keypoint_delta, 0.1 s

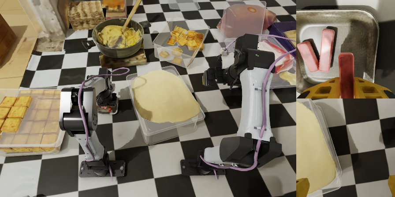R 302 535 452, -1 89 46, 100 -1 3, 94. L -195 796 492, 1 99 14, 100 -1 -1, 14. Camera 842, 1 83 56, 100 -2 0

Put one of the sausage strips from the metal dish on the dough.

R500500500 L500486504495498512504498512
